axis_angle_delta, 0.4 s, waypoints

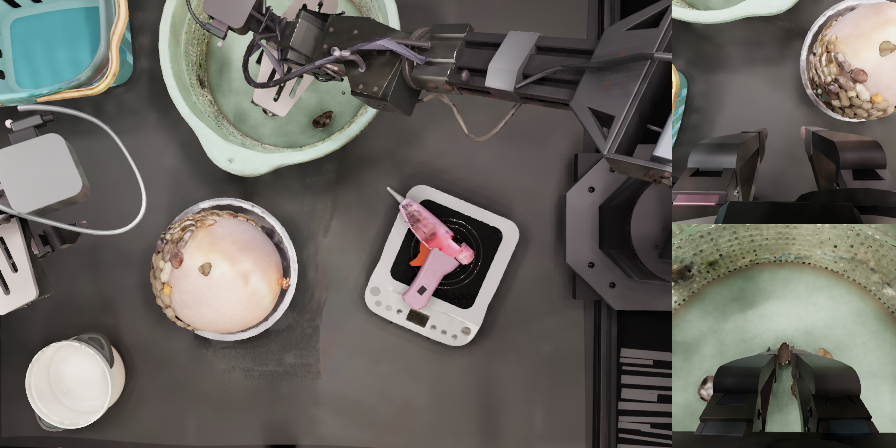R 224 5 19, 25 52 -82, 90 -44 0, 9. L 20 165 215, 8 -16 -98, -90 -43 -1, 27. Camera 22 -132 689, -3 8 -100, 0 -100 -8

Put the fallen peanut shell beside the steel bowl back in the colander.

right position: 0.5 0.7 0.8; rotation: 0.87 -0.48 -0.06 2.0; gripper: 0.2
left position: 0.0 0.0 0.0; rotation: -0.88 -0.41 0.23 0.1; gripper: 2.8
